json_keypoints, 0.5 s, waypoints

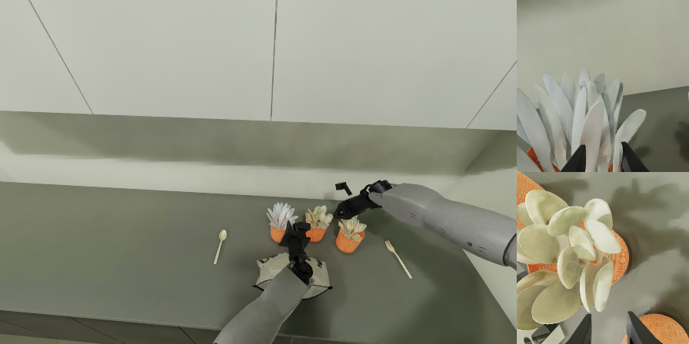R 682 -268 157, 20 46 -87, 54 -79 -29, 23. L 652 -78 136, 99 2 -11, -1 -97 -24, 22. Base. Camera 155 59 864, 74 0 -67, 0 -100 0
{"right": {"points": [658.1, -322.3, 261.3, 670.5, -250.8, 163.4, 693.6, -284.4, 151.0]}, "left": {"points": [533.2, -79.6, 149.8, 652.2, -98.0, 131.5, 652.7, -57.4, 141.4]}, "base": [0.0, 0.0, 0.000]}

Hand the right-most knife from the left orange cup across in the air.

{"right": {"points": [661.1, -321.8, 265.5, 674.7, -250.0, 168.0, 697.2, -282.9, 155.9]}, "left": {"points": [535.5, -86.4, 144.3, 654.1, -106.2, 124.9, 655.2, -66.2, 134.6]}}
